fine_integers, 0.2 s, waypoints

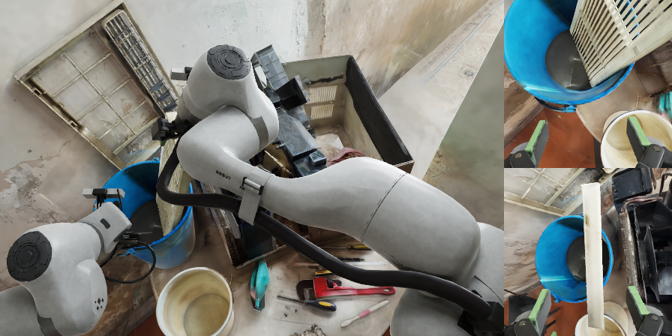R 529 203 509, 28 45 -85, 25 -89 -39, 89. L 351 353 383, 46 0 -89, -4 -100 -2, 91. Camera 0 3 1140, 57 5 -82, -4 -100 -9
52884,20280,50850,-26438,-2525,-4572,8890,35058,35308,38277,-30456,637,-7432,9080

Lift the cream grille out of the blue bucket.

54598,22354,45465,-26525,-2533,-4557,7452,35058,35308,38278,-30456,637,-7432,9080
